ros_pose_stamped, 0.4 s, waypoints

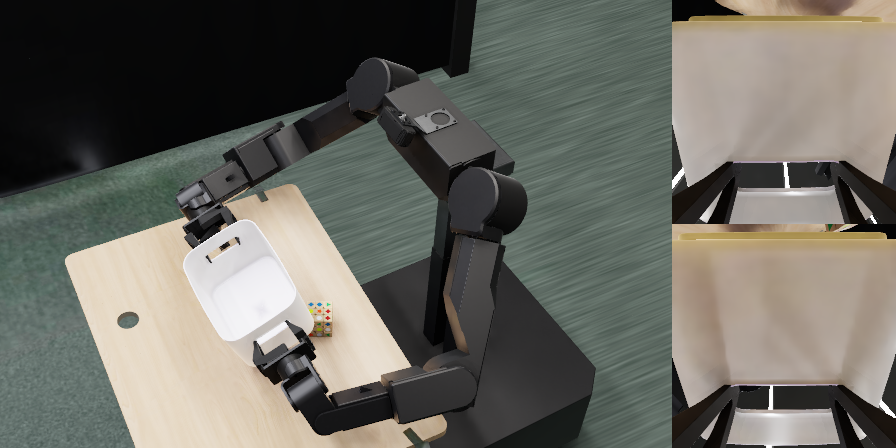R 563 -120 161, 1 100 -3, -94 2 34, 70. L 568 133 157, -3 -100 -5, 94 -1 -34, 70. Base. Camera 1049 1300 1799, -33 -61 -73, -88 47 0
right_pose: {position: {x: 0.5632, y: -0.1201, z: 0.1610}, orientation: {x: -0.408, y: 0.590, z: 0.568, w: 0.404}}
right_gripper: {position: 0.0698}
left_pose: {position: {x: 0.5678, y: 0.1333, z: 0.1568}, orientation: {x: 0.427, y: 0.585, z: -0.570, w: 0.387}}
left_gripper: {position: 0.0697}
base: {forward: 0.0000, left: 0.0000, turn_left: 0.000}

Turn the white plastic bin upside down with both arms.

right_pose: {position: {x: 0.5610, y: -0.1215, z: 0.1547}, orientation: {x: -0.262, y: 0.664, z: 0.647, w: 0.268}}
right_gripper: {position: 0.0718}
left_pose: {position: {x: 0.5669, y: 0.1330, z: 0.1541}, orientation: {x: 0.277, y: 0.651, z: -0.659, w: 0.256}}
left_gripper: {position: 0.0711}
base: {forward: -0.0001, left: 0.0000, turn_left: 0.000}
